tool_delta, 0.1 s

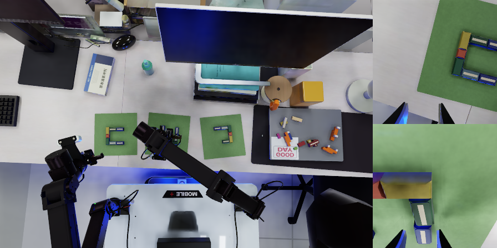R -81 929 52, 3 97 25, -100 1 9, 27. L -368 827 -37, -12 91 41, 96 0 27, 27. Camera 958, 3 100 9, 100 -3 0

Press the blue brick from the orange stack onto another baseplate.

R498500490500499500501 L500500500500500500501
